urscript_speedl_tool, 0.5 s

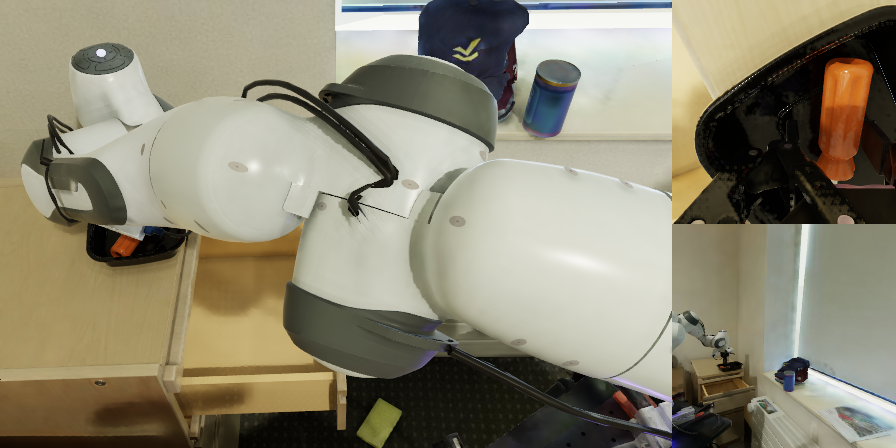R -314 716 617, -15 98 9, -94 -17 30, 50. Camera 741, 0 75 66, 100 0 0

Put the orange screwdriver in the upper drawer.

speedl(in_tool([0.000, 0.000, -0.001, 0.00, 0.00, -0.01]), a=5)
rq_move(254)
